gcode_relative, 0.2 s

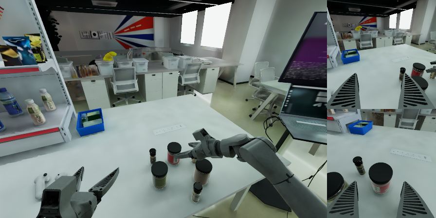R 579 -93 143, 55 52 -65, 68 -73 -1, 119. L 354 252 277, 94 -2 -33, -2 -100 -1, 119. Base. Camera 46 26 716, 87 -1 -50, 0 -100 1

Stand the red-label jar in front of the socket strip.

T1 G91 G1 X10.0 Y10.9 Z-22.3
T2 G91 G1 X0.0 Y0.0 Z0.0 A0.0 B0.0 C0.0 S118.5
